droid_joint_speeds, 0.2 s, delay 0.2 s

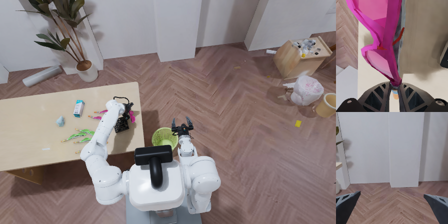R joints -109 -91 88 -101 0 0 0, 478 -179 75, 99 3 -13, 2 -100 -4, 85. L joints 42 -60 -40 -60 71 -37 -41, 621 195 44, 49 -19 -85, -30 88 -37, 10. Camera -193 -44 1326, 51 -3 -86, -10 -99 -2

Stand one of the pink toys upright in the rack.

[0.00, 0.00, 0.00, 0.00, 0.00, 0.00, 0.00, 0.00, 0.52, 0.39, -0.55, -0.42, -0.97, 0.27, -0.26, 1.00]
